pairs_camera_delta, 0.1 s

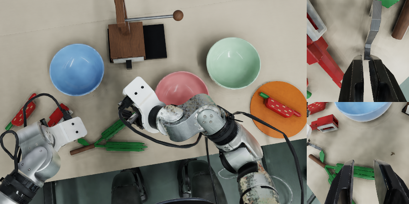R -61 18 740, -65 -15 74, 64 -63 43, 24. L -240 110 792, -8 22 97, 49 86 -15, 7. Camera 816, 0 -19 -98

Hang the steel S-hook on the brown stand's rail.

R: position x=+0 y=+0 z=+0 grip=+1 | L: position x=+3 y=+1 z=+0 rotation rx=-0.5 ry=+0.6 rz=+0.2 grip=-7
